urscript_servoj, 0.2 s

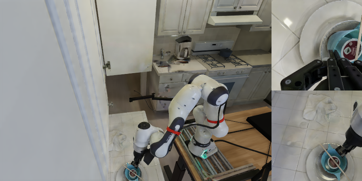R joints 8 8 -3 -140 22 159 35, 525 54 99, 18 15 -97, 75 62 23, 4. Camera 656 510 1082, -21 -77 -60, -96 26 0
servoj([0.1311, 0.1378, -0.0438, -2.4518, 0.3818, 2.7665, 0.6132])
rq_move(244)

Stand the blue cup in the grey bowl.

servoj([0.1246, 0.1355, -0.0416, -2.4531, 0.3820, 2.7603, 0.6100])
rq_move(255)
